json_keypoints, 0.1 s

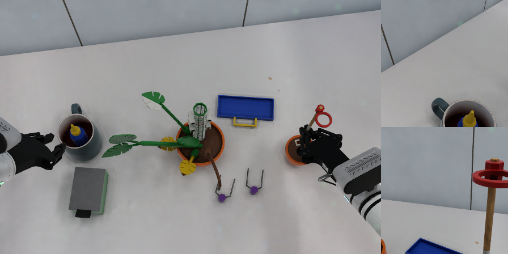R 414 -246 109, 85 32 -42, 35 -94 -1, 5. L 437 254 127, 49 -44 -75, -67 -74 0, 27. Camera 102 23 1030, 35 -4 -94, -11 -99 0
{"right": {"points": [312.4, -284.4, 158.9, 410.1, -234.5, 108.7, 418.9, -258.3, 108.5]}, "left": {"points": [377.8, 307.5, 217.5, 420.7, 236.6, 127.5, 452.4, 271.8, 127.4]}}

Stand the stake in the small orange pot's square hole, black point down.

{"right": {"points": [312.4, -284.5, 156.9, 411.0, -237.1, 106.7, 418.0, -255.8, 106.6]}, "left": {"points": [378.0, 307.7, 217.7, 420.4, 236.3, 127.6, 453.0, 272.4, 127.5]}}
